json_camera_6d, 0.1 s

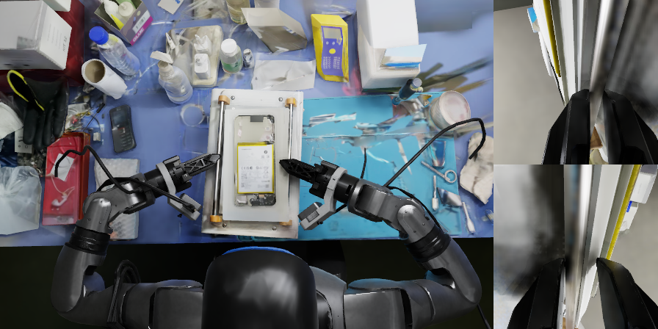R 74 0 700, -82 -36 45, -43 -14 -89, 18. L -60 -12 715, 86 -39 32, -29 13 95, 8. Camera 847, -8 -11 -99
{"right": {"position": [0.074, 0.000, 0.700], "rotation": [-0.383, 0.923, 0.041, -0.430, -0.139, -0.892], "gripper": 0.018}, "left": {"position": [-0.060, -0.012, 0.715], "rotation": [0.411, 0.912, -0.002, -0.289, 0.132, 0.948], "gripper": 0.008}}

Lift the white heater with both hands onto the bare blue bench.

{"right": {"position": [0.031, 0.003, 0.682], "rotation": [-0.295, 0.955, 0.042, -0.352, -0.068, -0.934], "gripper": 0.000}, "left": {"position": [-0.085, -0.011, 0.686], "rotation": [0.448, 0.893, 0.044, -0.202, 0.053, 0.978], "gripper": 0.000}}
